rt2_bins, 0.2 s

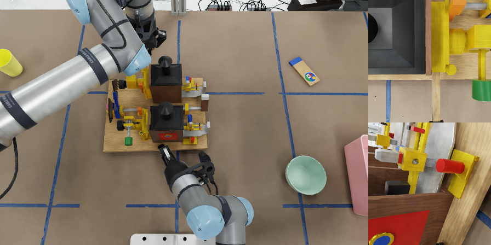R 377 47 43, 72 40 -56, -50 -26 -83, 0. L 689 94 130, 0 0 -100, -3 100 0, 8. Camera 187 -18 796, 35 -1 -94, 0 -100 1

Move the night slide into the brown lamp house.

0 128 128 128 128 128 128 252 133 129 128 128 128 128 255
